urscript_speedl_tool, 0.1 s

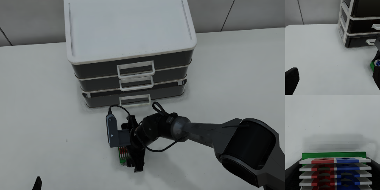R -51 915 209, -40 91 -8, -15 2 99, 78. L -276 669 80, 2 50 87, 100 -4 0, 99. Camera 950, 0 92 39, 100 0 0

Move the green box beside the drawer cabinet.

speedl(in_tool([0.003, -0.001, -0.006, 0.00, 0.00, 0.00]), a=5) # right
rq_move(83) # right
speedl(in_tool([0.000, 0.000, 0.000, 0.00, 0.00, 0.00]), a=5) # left
rq_move(0) # left
